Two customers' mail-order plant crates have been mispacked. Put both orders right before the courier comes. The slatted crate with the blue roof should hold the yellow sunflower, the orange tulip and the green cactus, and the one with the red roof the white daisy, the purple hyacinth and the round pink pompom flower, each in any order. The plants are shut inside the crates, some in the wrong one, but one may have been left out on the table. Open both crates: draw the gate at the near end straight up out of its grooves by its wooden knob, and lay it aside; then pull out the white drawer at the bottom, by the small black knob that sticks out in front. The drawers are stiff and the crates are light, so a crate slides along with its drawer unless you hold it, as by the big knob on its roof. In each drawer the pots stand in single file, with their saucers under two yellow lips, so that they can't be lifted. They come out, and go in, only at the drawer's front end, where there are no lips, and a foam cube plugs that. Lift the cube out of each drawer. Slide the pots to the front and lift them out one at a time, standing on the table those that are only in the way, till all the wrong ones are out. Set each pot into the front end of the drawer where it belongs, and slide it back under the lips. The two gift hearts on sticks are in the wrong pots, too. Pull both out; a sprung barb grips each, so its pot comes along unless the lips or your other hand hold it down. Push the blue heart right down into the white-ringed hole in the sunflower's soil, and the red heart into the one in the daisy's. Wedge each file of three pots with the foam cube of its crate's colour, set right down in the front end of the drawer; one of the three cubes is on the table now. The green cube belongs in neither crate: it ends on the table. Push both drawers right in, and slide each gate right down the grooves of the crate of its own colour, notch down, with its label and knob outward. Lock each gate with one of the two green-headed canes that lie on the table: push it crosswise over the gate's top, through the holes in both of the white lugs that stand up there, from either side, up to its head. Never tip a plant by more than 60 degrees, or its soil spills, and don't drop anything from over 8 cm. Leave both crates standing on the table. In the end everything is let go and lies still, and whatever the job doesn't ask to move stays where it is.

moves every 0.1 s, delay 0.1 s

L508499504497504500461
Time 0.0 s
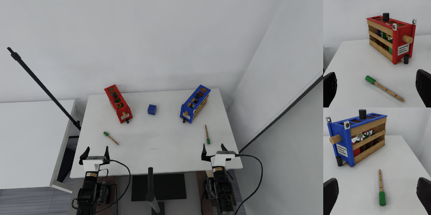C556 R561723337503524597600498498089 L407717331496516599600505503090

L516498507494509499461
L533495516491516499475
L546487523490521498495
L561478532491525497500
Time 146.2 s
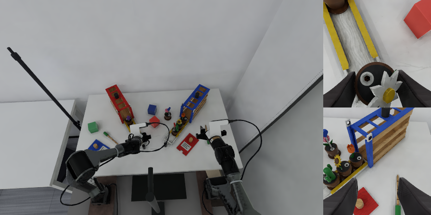C556 R550705354490556582599500512045 L457742357499581558598490516045

L498499502
hold
hold
hold
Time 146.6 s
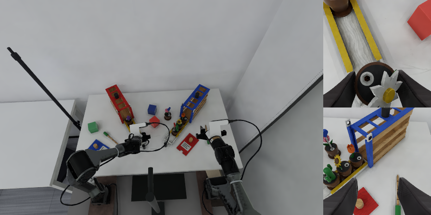C556 R550705354490556582599500512045 L456742358498581559598492515045

hold
L497503500499499501500
L495507501498498502500
L494509501498498503500
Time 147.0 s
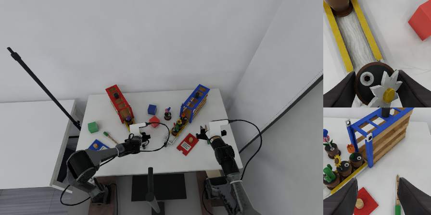C556 R550705354490556582599500512045 L456742358497581559598492516045

L494509501498498503500
L497505501
L498502501
L500504500499500501500
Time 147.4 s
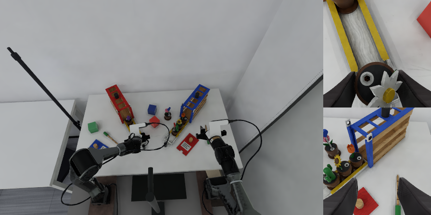C556 R550705354490556582599500512045 L454745358494582557598495518045

L500508500498500502500
L500511500497500502500
L501512501497500502500
L501508500
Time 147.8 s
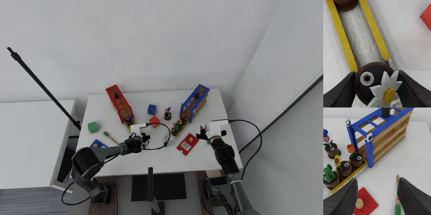C556 R550705354490556582599500512045 L454747359492583555598497518045

L501504499
hold
hold
hold
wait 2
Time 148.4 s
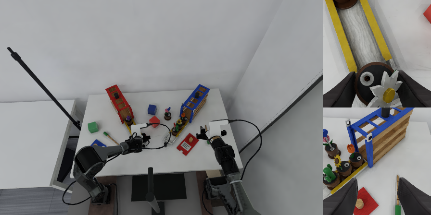C556 R550705354490556582599500512045 L454749359491583555598499518045

L499501503
L497502507
L492502514
L489502520
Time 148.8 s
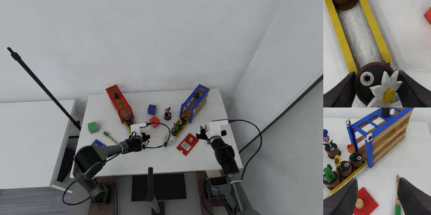C556 R550705354490556582599500512045 L453749360491584554598498519045

L487502524
L487502525
L488502522
L490502519
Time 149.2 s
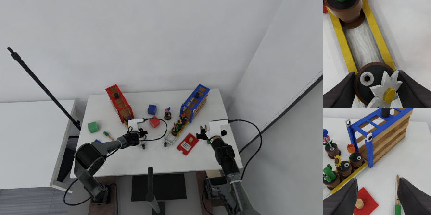C556 R550705354490556582599500512045 L449749368491583555598498519045

L493502515
L494501513
L497502507
L499502503
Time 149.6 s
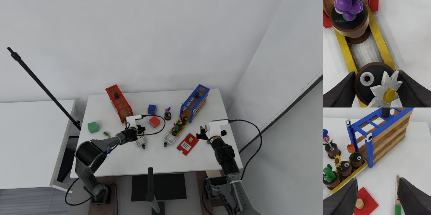C556 R550705354490556582599500512045 L446749373491583554598499518045

hold
L501502500
L501502500
L501502500
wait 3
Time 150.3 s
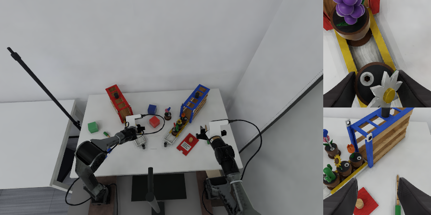C556 R550705354490556582599500512045 L445749374491583554598499518045

L500501499500500500521
L500501499500500500521
L500500499501500500512
L501498500
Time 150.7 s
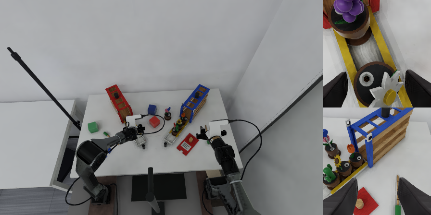C556 R550705354490556582599500512045 L446750374491584554598499518065

L500498499
hold
L501491494
L503482489
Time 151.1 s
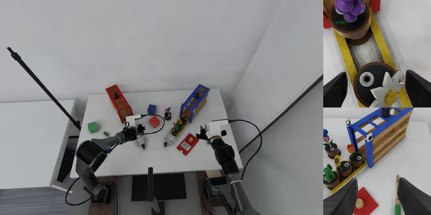C556 R550705354490556582599500512045 L445750374491584554598498519065

L504468480
L504459472
L491453470
L480450471
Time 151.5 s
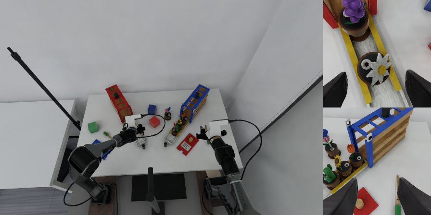C556 R550705354490556582599500512045 L447739368492583556598497519065

L467453476497502502500
L459459480495505503500
L478475493493512505500
L502487504491519505500
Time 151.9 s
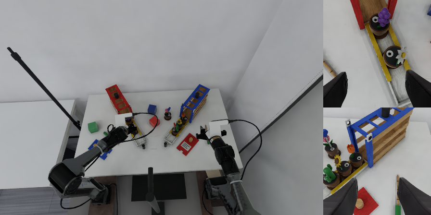C556 R550705354490556582599500512045 L436723360491584553599500517065

L524496515491522503500
L533500520492522502500
L536504521493521501500
L536505521494520500500
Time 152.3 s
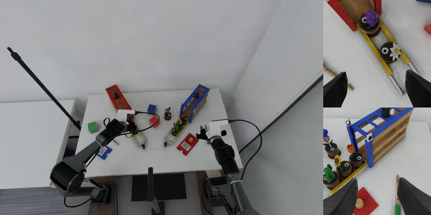C556 R550705354490556582599500512045 L440721364498589545600505495065

L536504522496520498500
L537504522496520497500
L537503522497520497500
L538503522498520496500
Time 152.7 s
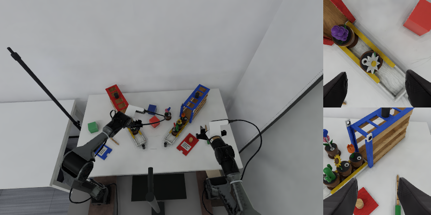C556 R550705354490556582599500512045 L450723370506592538596505473065

L538502522499520495500
L538501522500520494500
L539500522501520493500
L539499522501520492500
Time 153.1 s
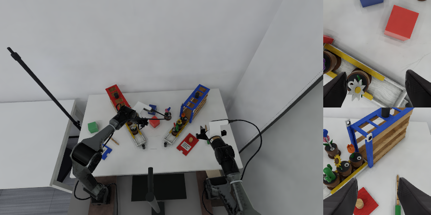C556 R550705354490556582599500512045 L459726377514594532587503451065

L539498522502520491500
L539497522503520491500
L540495522504521490500
L540494522505521489500
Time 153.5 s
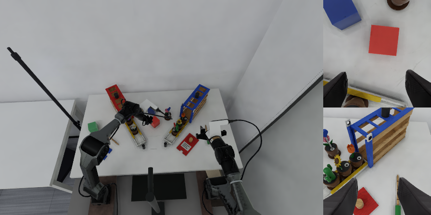C556 R550705354490556582599500512045 L468730384524593526574500432065

L540493521506520488500
L540492521507520487500
L540490521508520487500
L540488522509520486500
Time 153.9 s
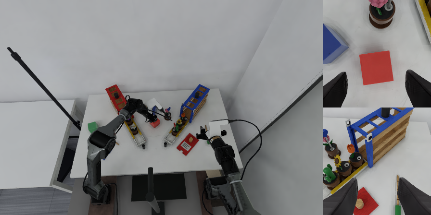C556 R550705354490556582599500512045 L478734391535591521555498416065

L535485518508516487500
L530483515508512487500
L523479509506506488500
L518476506504502489500
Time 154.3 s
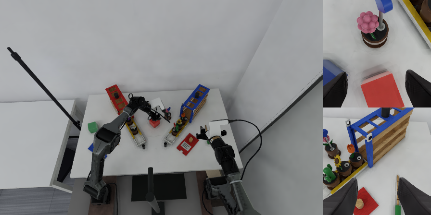C556 R550705354490556582599500512045 L485738396543588517538500407065

L515474505504499490500
L514473505503498491500
L514474504503498491500
L514474504503498491500
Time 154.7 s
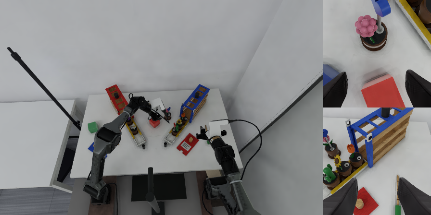C556 R550705354490556582599500512045 L486738396545588517536500407065

L511478503502498492500
L508482503502499494500
L505487502502499496500
L503493502
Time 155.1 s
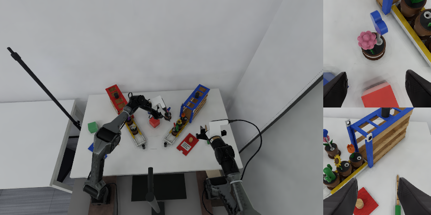C556 R550705354490556582599500512045 L488733397550585519537499407065

L501498501
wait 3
L505507501
L510513503
L516525507
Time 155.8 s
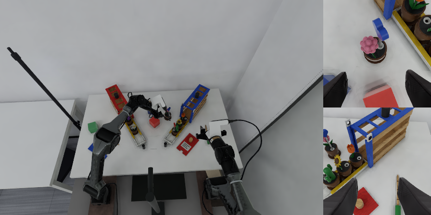C556 R550705354490556582599500512045 L489732398551583521537500407065

L521535508
L523539507
L523537506
L520529506
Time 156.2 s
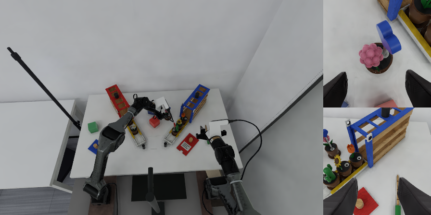C556 R550705354490556582599500512045 L494742401551584520537500407065

L517522505500500499500
L514517503
L512514503
L509508501
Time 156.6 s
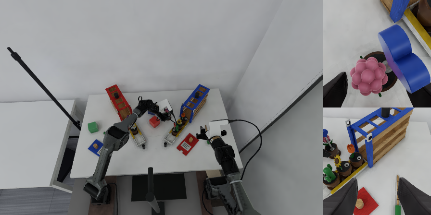C556 R550705354490556582599500512045 L499750403551584520538499407065

L505504500
L503501499
L503499499
L503499499
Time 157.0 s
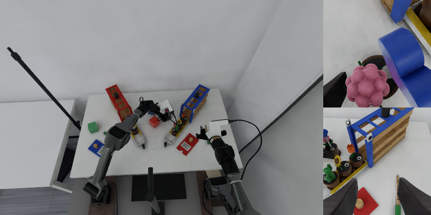C556 R550705354490556582599500512045 L500752403551583520537499407065

L503499499
L502500499
hold
hold
hold
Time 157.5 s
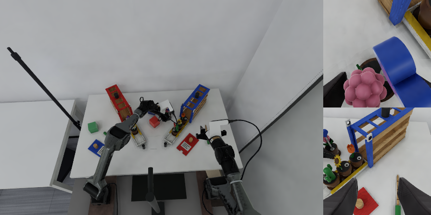C556 R550705354490556582599500512045 L501751403552583520537500407065

hold
L500500500500500501477
L500500500500500500477
L500500500500501500488
hold
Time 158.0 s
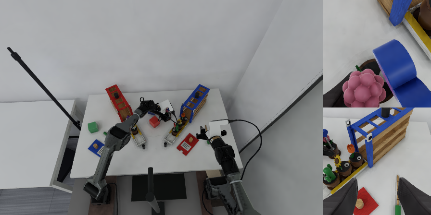C556 R550705354490556582599500512045 L501751403552583520538499407045

hold
hold
L499491500501500500500
L499482499502500499500
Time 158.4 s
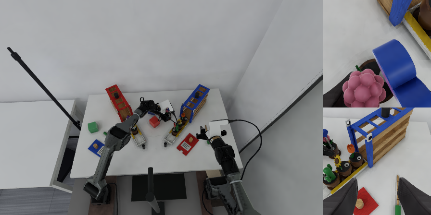C556 R550705354490556582599500512045 L501751403552583520537500407045

L498468497503499498500
L497454494504497498500
L492443481500489500500
L487438468495482502500
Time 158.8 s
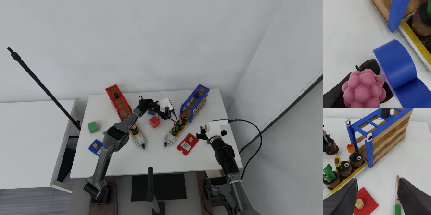C556 R550705354490556582599500512045 L500743402552582523539501408045

L480437458493475503500
L474438455493471503500
L466441458495467502500
L461444461497465501500
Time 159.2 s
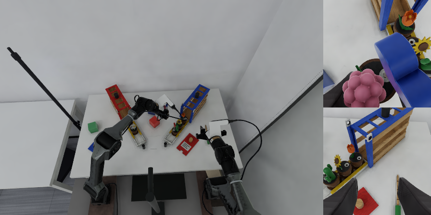C556 R550705354490556582599500512045 L495721388543585530561497421045

L455448464500464499500
L451451466502463498500
L447461471505461496500
L444471476506458495500
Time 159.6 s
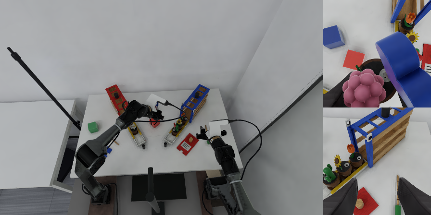C556 R550705354490556582599500512045 L482701373531585543587493451045

L446495486508459495500
L451515494509461495500
L463544501510469497500
L474563505510476499500
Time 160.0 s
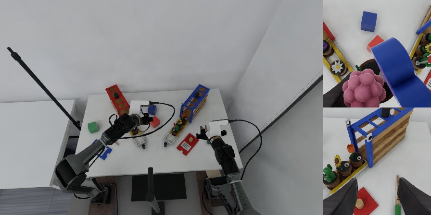C556 R550705354490556582599500512045 L465697362515580558599486495045

L484576502508486501500
L488580497505493502500
L491573494502498504500
L492566492500501505500
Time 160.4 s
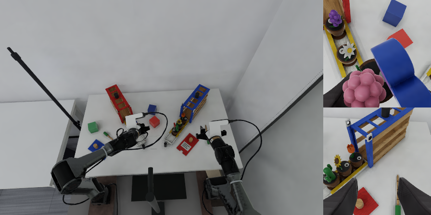C556 R550705354490556582599500512045 L459719358507577564597480515045

L491557496498502509500
L490552500497502512500
L490545504496502515500
L489540506496502515500
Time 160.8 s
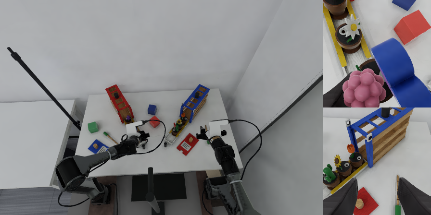C556 R550705354490556582599500512045 L458734355506579561596479517045

L488530506498502514500
L489521506500502512500
L489515505501502511500
L489513505501502511500
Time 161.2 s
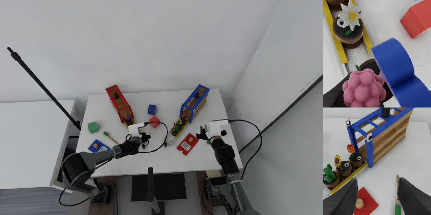C556 R550705354490556582599500512045 L458739356503581558597483518045

L488513505501503511500
L489513505501503511500
L490510504501502509500
L492507502501501506500
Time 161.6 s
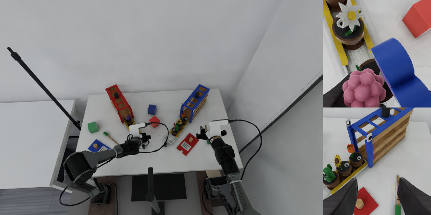C556 R550705354490556582599500512045 L458741356501581558598487516045

L493503501500500504500
L495501501
L497500500
hold
